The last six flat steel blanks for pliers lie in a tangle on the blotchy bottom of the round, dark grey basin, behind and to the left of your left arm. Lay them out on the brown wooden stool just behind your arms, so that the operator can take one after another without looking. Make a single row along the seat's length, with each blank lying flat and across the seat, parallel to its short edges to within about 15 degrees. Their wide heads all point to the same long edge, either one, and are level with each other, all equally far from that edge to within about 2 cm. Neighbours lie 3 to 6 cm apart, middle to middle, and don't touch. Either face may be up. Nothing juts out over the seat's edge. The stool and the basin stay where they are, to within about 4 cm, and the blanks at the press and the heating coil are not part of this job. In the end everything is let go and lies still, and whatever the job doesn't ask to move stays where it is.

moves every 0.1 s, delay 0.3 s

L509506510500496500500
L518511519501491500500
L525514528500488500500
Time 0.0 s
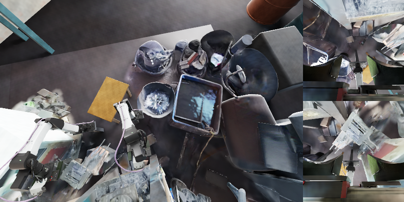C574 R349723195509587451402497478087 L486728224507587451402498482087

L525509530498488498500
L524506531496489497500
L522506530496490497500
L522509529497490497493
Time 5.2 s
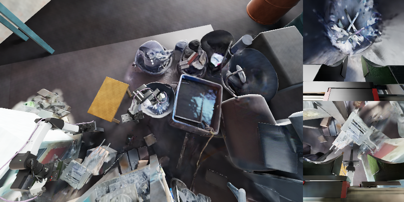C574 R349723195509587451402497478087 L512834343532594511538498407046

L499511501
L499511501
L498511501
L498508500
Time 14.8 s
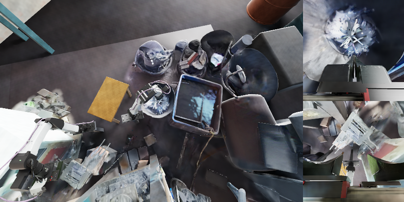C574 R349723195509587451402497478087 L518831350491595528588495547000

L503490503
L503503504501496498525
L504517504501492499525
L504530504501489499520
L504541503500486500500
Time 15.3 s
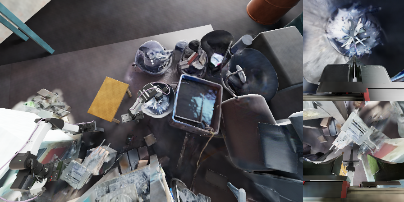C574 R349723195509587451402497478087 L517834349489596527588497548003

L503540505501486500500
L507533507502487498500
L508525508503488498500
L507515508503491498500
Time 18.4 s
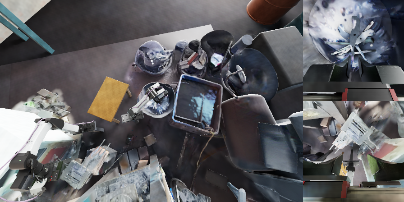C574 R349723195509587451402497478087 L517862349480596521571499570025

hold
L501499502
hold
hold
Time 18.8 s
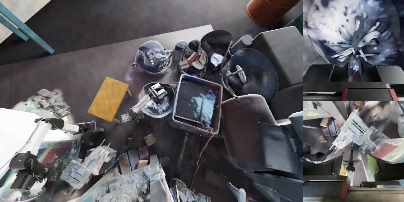C574 R349723195509587451402497478087 L516865348479596521571501570025

L501501501
L501504500
L500506500
L499508499
L498508499
L499508500
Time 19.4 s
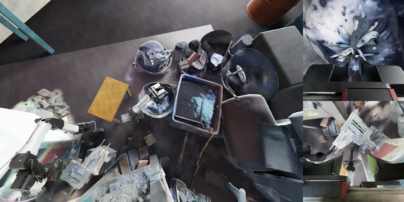C574 R349723195509587451402497478087 L517865349480596521571500570025

L500505500500500500475
L500503500500500500475
L499502499500500501488
L499501500500500501491
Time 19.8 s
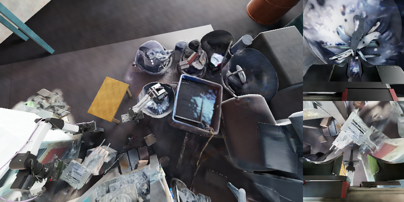C574 R349723195509587451402497478087 L517867349479596521571500570019

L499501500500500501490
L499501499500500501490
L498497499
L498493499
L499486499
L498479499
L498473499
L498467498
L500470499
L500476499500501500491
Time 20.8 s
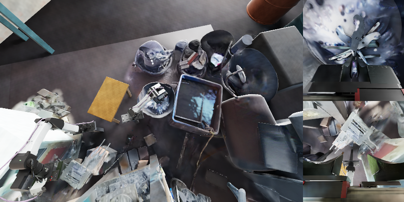C574 R349723195509587451402497478087 L517867349479595521571500570011

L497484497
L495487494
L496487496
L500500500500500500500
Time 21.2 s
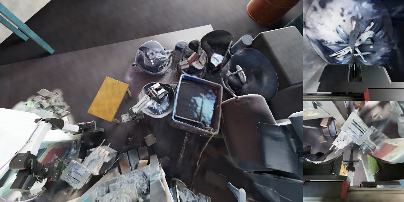C574 R349723195509587451402497478087 L518862350480595523571498570000

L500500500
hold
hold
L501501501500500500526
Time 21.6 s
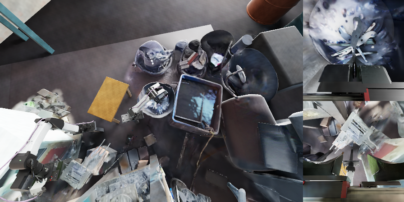C574 R349723195509587451402497478087 L517862349479595522571499570000

L501501501500500500526
L501501500500500500520
hold
hold
hold
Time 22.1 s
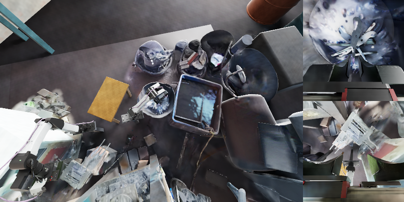C574 R349723195509587451402497478087 L517862349479595522571499570026

hold
L501503500
L500505499
L499507497499501500500
L499509495498501501500
L498509495
L498509495
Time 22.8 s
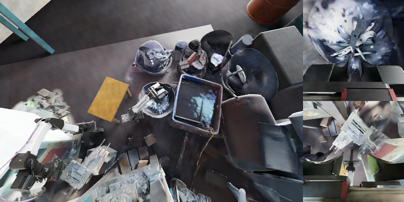C574 R349723195509587451402497478087 L518862349480595522571499570026

L496507494
L496507494
L496507494
L496507494
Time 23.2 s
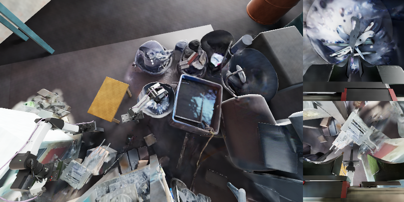C574 R349723195509587451402497478087 L518862350480595522571499570026

L497506495
L499504497
L501501499
L502500499
L502500500
L502500500
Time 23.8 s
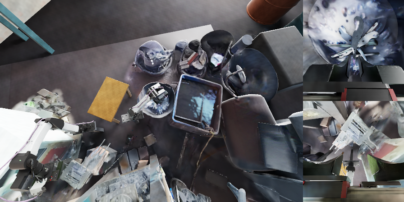C574 R349723195509587451402497478087 L517864348478595521571501570026

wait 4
L500502499
L500505500499501498500
L500507500
L500507501
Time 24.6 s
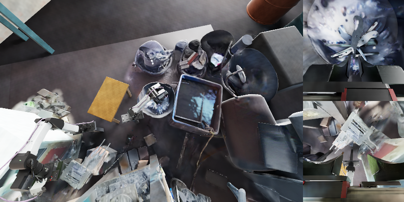C574 R349723195509587451402497478087 L517864348479595521571500570026

L500507501
L501507502
L501507503
L502507504
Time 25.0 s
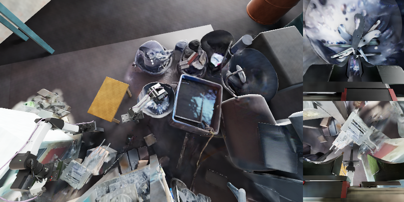C574 R349723195509587451402497478087 L517866348480596520572501569026

L501504504
L501502503
L501501503
L501501503
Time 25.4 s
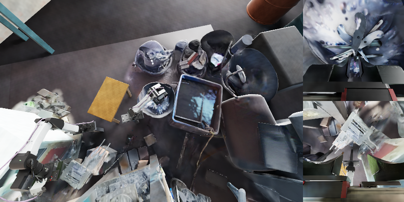C574 R349723195509587451402497478087 L517868347480596520572501569026

L501501503
L501501503
L501501503
L501501502
L502501502
L501501502
L501501502
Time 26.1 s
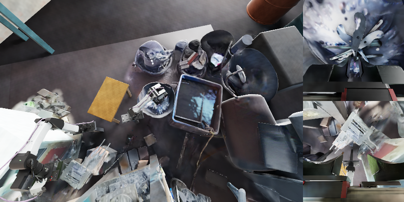C574 R349723195509587451402497478087 L517868347480596520573501569026

L500501501501499500474
L500501501500499500474
L499500499500499501488
L498500498500499501490
L498500498500499501490
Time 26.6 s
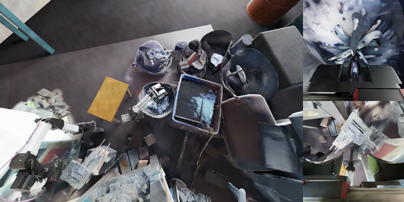C574 R349723195509587451402497478087 L518868348481596521573499569012

L498500499500499501490
L498500499
L498500499
L498500499
L498500499
L498500499
L498500499
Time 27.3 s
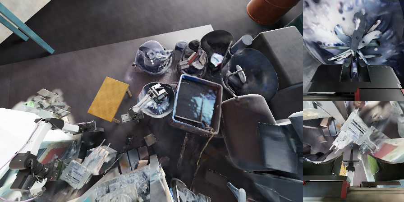C574 R349723195509587451402497478087 L518868348481596521573499569011

L498500499
L498500499
L498500499
L497500499
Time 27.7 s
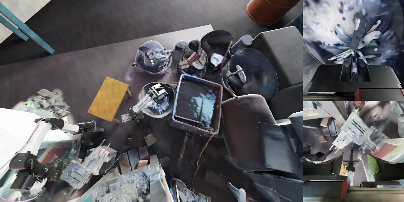C574 R349723195509587451402497478087 L518868348481596521572499570011

L497500499
L497500499
L498500499
L498499499
L498497499
L498496499
L498494499
L498494499
L497494500
L497494500
L498494499
L498494499
L498494499
L498495499
L498495499
L498495499
L499495500
L502495502
L506495504
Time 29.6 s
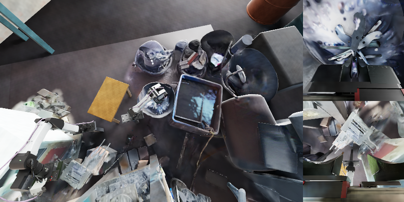C574 R349723195509587451402497478087 L517868348480596521572500570011

L508495506501501497490
L508496506501501497490
L507498505
L506499503
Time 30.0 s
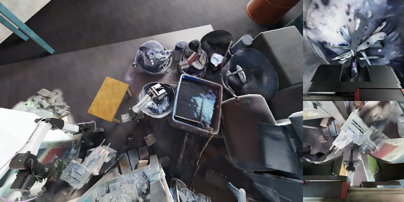C574 R349723195509587451402497478087 L515868347478596519572502570011

L505500503
L505500502
L505493502
L505486503
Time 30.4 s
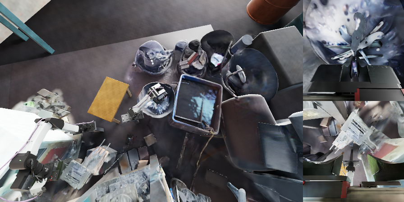C574 R349723195509587451402497478087 L516867347479596520572502570011

L504471502
L499461499
L493453496499508502490
L489451494498516503490
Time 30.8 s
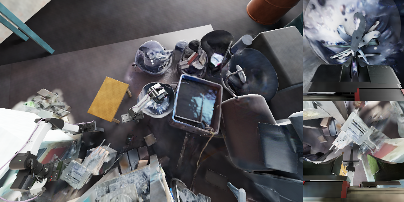C574 R349723195509587451402497478087 L518864349481596522572499569011

L486451493497522504490
L484452494497526505490
L484453495497527505490
L484453494497528505490
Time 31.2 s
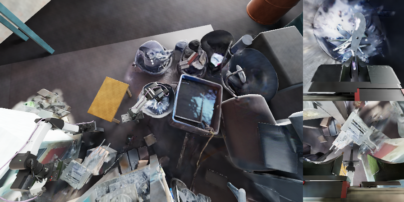C574 R349723195509587451402497478087 L520848350486596525578495563011

L484453493497528505490
L486453492496529505490
L487453492496529505490
L488454491496529505490
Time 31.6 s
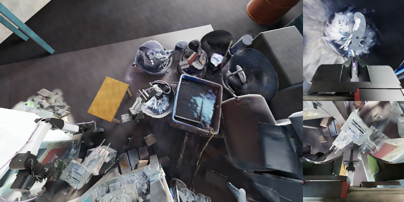C574 R349723195509587451402497478087 L519830352492595530591494541011

L491470493496521504490
L495485495496513503490
L499497498496506502490
L501501498497503501490
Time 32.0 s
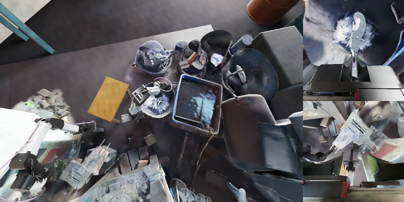C574 R349723195509587451402497478087 L516812352499595531599497512011

L503501501
L505501502
L505501502
L503502501
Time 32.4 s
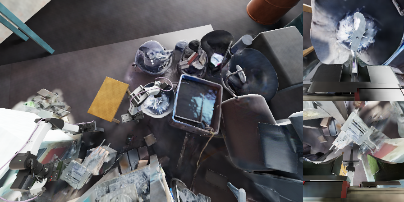C574 R349723195509587451402497478087 L515811351498596529600500507011

L501504500
L499505499
L499505499
L499504500
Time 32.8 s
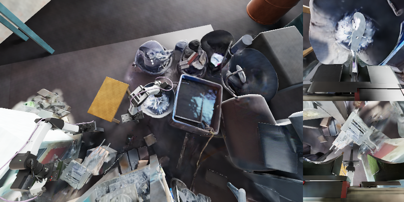C574 R349723195509587451402497478087 L517810352500596529600498506011

L500502500
hold
hold
hold
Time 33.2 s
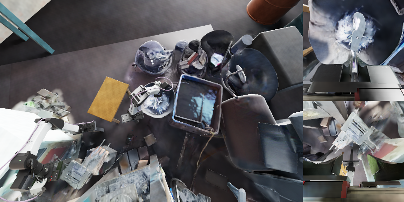C574 R349723195509587451402497478087 L516812351499596528600499506011

L499483494500508499490
L498465487500516499490
L497456477500523499490
L496450471501527498490
L496457463501529498490
L491466457500530500490
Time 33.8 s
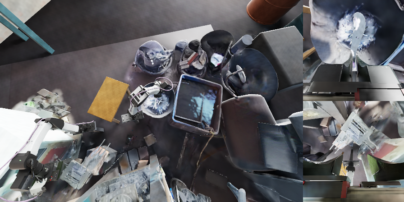C574 R349723195509587451402497478087 L515809350500596527600500500011

L486476453499530502490
L483480451498529502490
L484482451498529502490
L484482451498529501490
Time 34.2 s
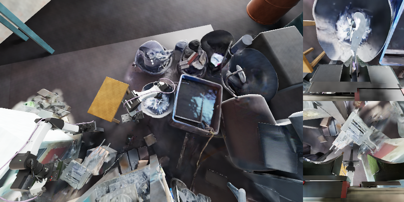C574 R349723195509587451402497478087 L517794341512595528595497469011

L484484451499529501490
L483486451499529501490
L483488451499528501490
L483489452499528501490
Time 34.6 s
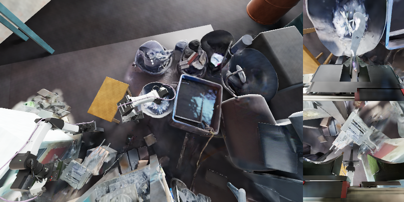C574 R349723195509587451402497478087 L517789329518595524584497446011

L483491452499527501490
L482493453499527501490
L481495453499527501490
L481497454499526502490
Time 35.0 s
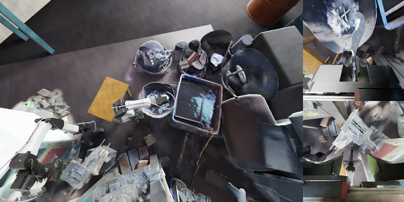C574 R349723195509587451402497478087 L516784314525595517565497424011

L481498454499526501490
L481499455499526501490
L479499457499525501490
L478500458499525500490
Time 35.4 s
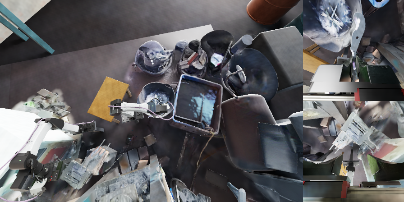C574 R349723195509587451402497478087 L514781299528596509540497408011

L477500459499525500490
L476501460498525500490
L473501462498524500490
L472501463498524500490
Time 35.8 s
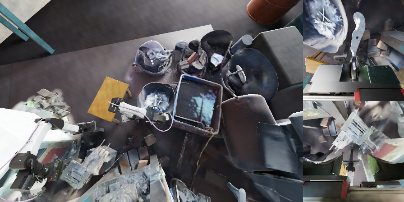C574 R349723195509587451402497478087 L511780283529596501512497401011

L468502465499522500490
L466502467499519500490
L465502471499516501490
L463502475499513501490
